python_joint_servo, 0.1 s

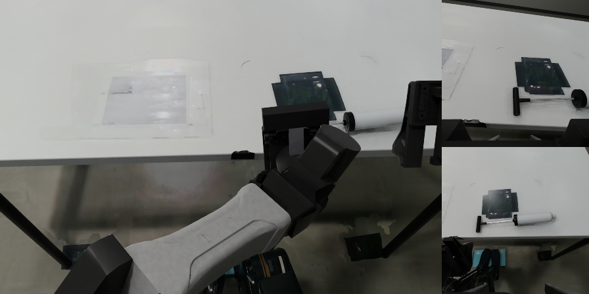R joints 0 79 91 -55 -1 0, 345 -246 221, 73 2 -69, 1 -100 -1, 73. L joints -48 119 91 -7 -41 -31, 441 -93 65, 90 -2 -43, 3 -99 11, 40. Camera 65 33 639, 57 -1 -82, -1 -100 0
right.servo_j([0.007, 1.380, 1.589, -0.963, -0.013, 0.007])
right.gripper.move(0.073)
left.servo_j([-0.830, 2.084, 1.596, -0.120, -0.709, -0.550])
left.gripper.move(0.040)

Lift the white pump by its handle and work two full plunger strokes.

left.servo_j([-0.820, 2.162, 1.625, -0.090, -0.723, -0.553])
left.gripper.move(0.039)
